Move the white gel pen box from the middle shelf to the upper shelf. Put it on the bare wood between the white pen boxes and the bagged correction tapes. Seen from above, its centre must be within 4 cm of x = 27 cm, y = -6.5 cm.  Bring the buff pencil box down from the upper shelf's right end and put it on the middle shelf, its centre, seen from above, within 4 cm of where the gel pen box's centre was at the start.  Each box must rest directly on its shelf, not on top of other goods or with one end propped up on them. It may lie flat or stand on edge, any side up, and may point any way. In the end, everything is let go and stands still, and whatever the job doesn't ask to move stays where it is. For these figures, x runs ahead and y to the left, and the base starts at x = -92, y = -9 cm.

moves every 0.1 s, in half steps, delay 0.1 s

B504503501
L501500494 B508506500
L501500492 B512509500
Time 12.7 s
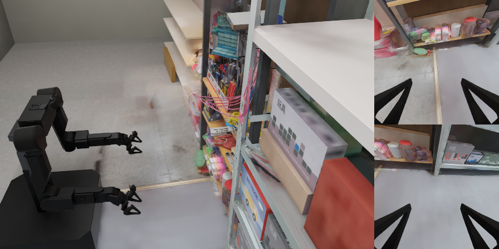C534 R438851559584555497507484402099e322826544 L424851694583554516511512401099e307826689

L502500496 B515512500
B517513500
B517513500
B517513500
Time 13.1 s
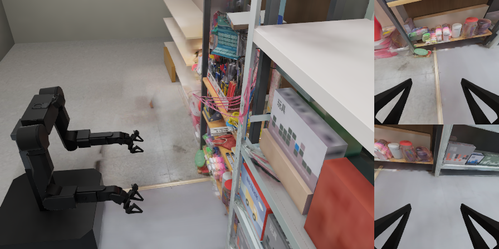C534 R442851562584555497507484402099e325826547 L428851697583554516511512401099e310826692

B517513500
B517513500
B517513500
B518513500
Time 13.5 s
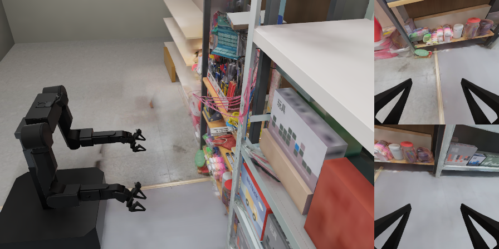C534 R445851566584555497507484402099e329826550 L431851700583554516511512401099e314826695

B518513500
B518513500
B517513500
B517513500
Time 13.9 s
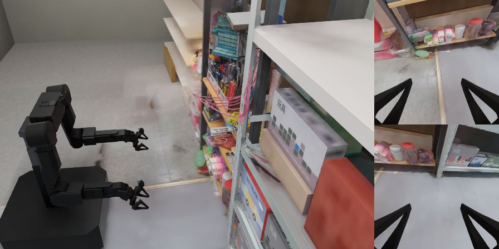C534 R449851569584555497507484402099e333826553 L435851704583554516511512401099e317826698

B517513500
B517513500
B517513500
B517513500
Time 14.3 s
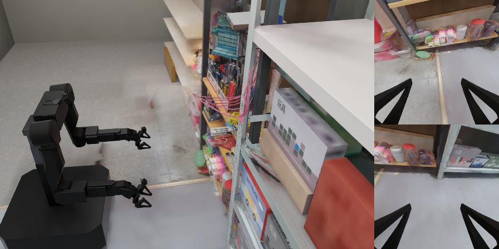C534 R453851572584555497507484402099e336826557 L439851707583554516511512401099e321826702

B517513500
B517513500
B518513500
B518513500
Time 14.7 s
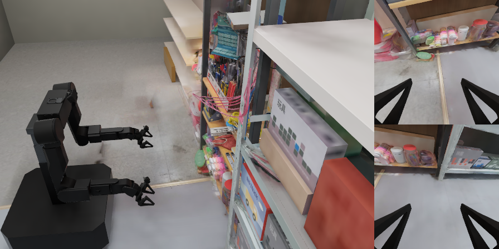C534 R456851576584555497507484402099e340826560 L442851711583554516511512401099e325826705

B518513500
B517513500
B517513500
B517513500
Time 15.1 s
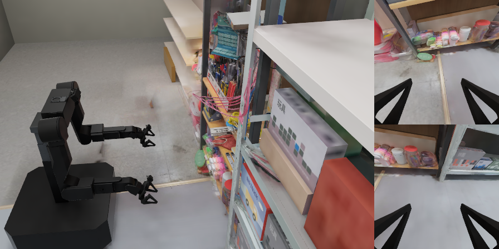C534 R460851579584555497507484402099e344826563 L446851714583554516511512401099e329826708

B517513500
B517513500
B517513500
B517513500
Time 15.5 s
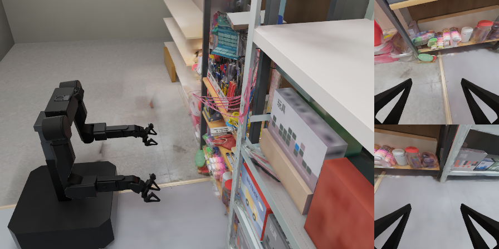C534 R464851582584555497507484402099e348826567 L450851717583554516511512401099e332826712

B518513500
B518513500
B518513500
B517513500
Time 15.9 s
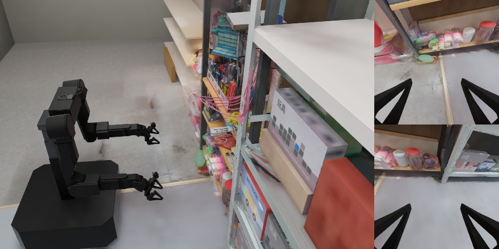C534 R468851586584555497507484402099e351826570 L454851721583554516511512401099e336826715

B517513500
B517513500
B517513500
B517513500
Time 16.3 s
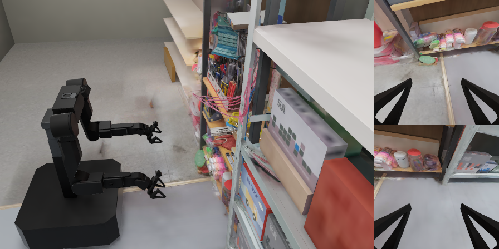C534 R471851589584555497507484402099e355826573 L457851724583554516511512401099e340826718

B517513500
B517513500
B517513500
B518513500
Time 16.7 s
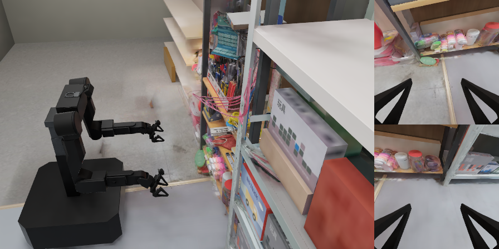C534 R475851592584555497507484402099e359826577 L461851727583554516511512401099e343826722

B518513500
B518513500
B518513500
B517513500
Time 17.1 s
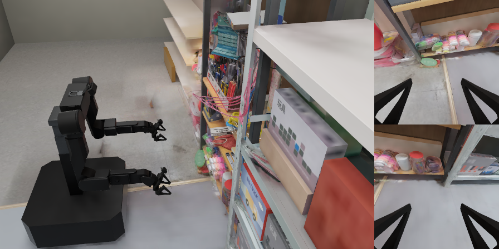C534 R479851596584555497507484402099e363826580 L465851731583554516511512401099e347826725

B517513500
B517513500
B517513500
B517513500
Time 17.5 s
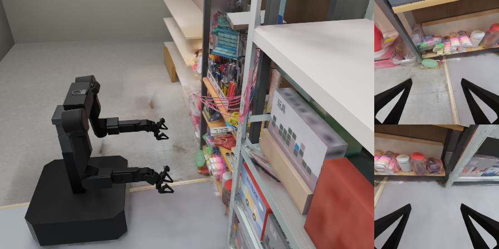C534 R483851599584555497507484402099e366826584 L469851734583554516511512401099e351826728

B517513500
B517513500
B517513500
B517513500
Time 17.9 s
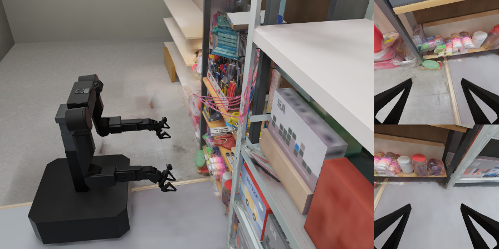C534 R486851602584555497507484402099e370826587 L472851737583554516511512401099e355826732

B518513500
B518513500
B518513500
B517513500
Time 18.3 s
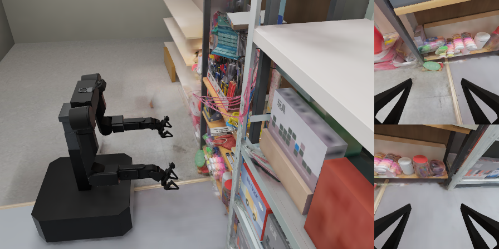C534 R490851606584555497507484402099e374826590 L476851741583554516511512401099e358826735

B517513500
B517513500
B517513500
B517513500
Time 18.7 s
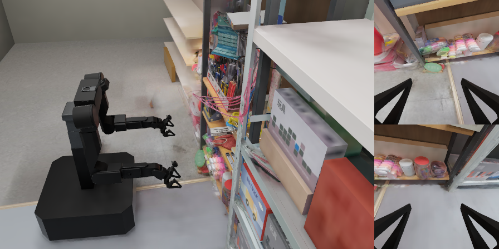C534 R494851609584555497507484402099e377826594 L480851744583554516511512401099e362826738

B517513500
B517513500
B518513500
B518513500
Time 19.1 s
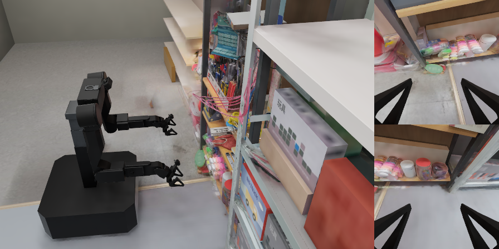C534 R497851612584555497507484402099e381826597 L483851747583554516511512401099e366826742

B518513500
B517514500
B517514500
B517513500
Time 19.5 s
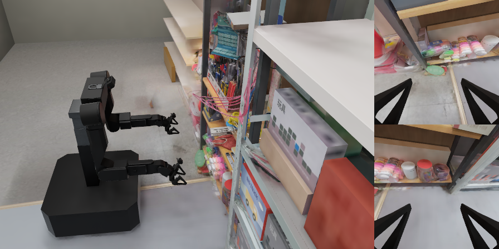C534 R501851616584555497507484402099e385826600 L487851751583554516511512401099e370826745

B517513500
B517513500
B517513500
B517513500
